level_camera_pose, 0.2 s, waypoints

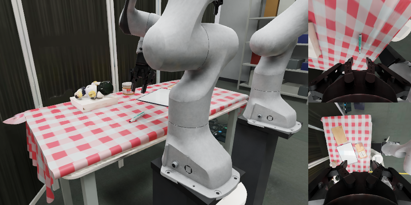R 269 -90 1086, -2 100 4, 63 4 -78, 85. L -71 237 856, -21 92 -34, 86 1 -51, 45. Camera 378, 0 33 94, 100 0 0
R567477521498600504563504422085 L482559464479592466586501449045

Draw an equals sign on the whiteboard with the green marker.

L483561464479591465586501449045
